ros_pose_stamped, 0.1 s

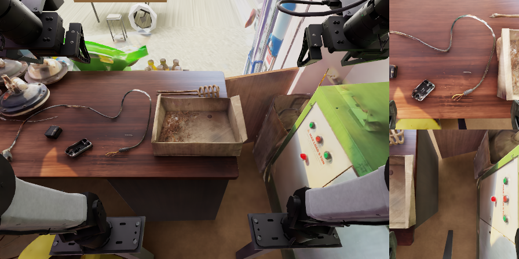R 274 -279 318, 45 2 -89, 3 -100 -1, 98. L 280 282 326, 49 -1 -87, -2 -100 0, 98. Camera -96 12 550, 62 -2 -78, -2 -100 1
right_pose: {position: {x: 0.2741, y: -0.2791, z: 0.3176}, orientation: {x: -0.973, y: -0.011, z: -0.231, w: 0.009}}
right_gripper: {position: 0.0982}
left_pose: {position: {x: 0.2804, y: 0.2817, z: 0.3258}, orientation: {x: 0.967, y: -0.010, z: 0.253, w: 0.005}}
left_gripper: {position: 0.0982}

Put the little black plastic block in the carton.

left_pose: {position: {x: 0.2821, y: 0.2899, z: 0.3163}, orientation: {x: 0.969, y: -0.015, z: 0.245, w: 0.005}}
left_gripper: {position: 0.0821}
